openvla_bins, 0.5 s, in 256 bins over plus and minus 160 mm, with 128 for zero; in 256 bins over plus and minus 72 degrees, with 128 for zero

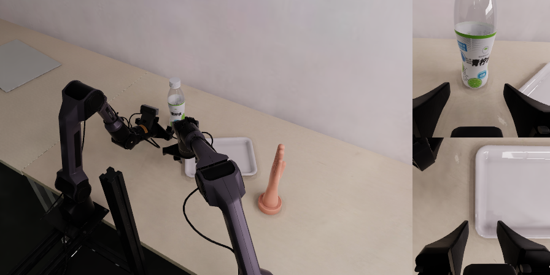R -61 74 1222, -1 47 88, 100 -4 3, 45. L -156 -51 1351, 52 -25 82, 83 38 -41, 89. Camera 970, -1 -72 -69

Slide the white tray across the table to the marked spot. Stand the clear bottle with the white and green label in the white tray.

128 128 128 128 128 128 114 128 128 128 128 128 128 226
